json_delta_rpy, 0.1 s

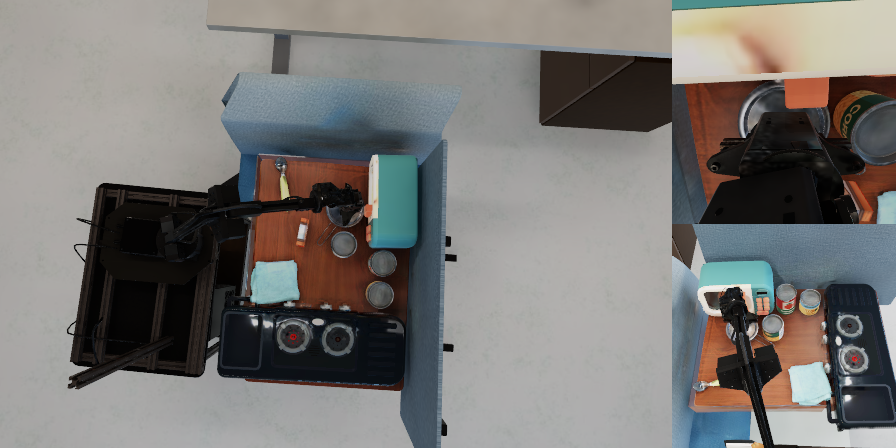R 400 134 45, 2 0 -100, 5 -100 0, 17. Camera 388 -19 1152, -1 10 -100, 99 11 0

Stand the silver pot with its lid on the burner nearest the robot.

{"arm": {"grip": 0.16}}
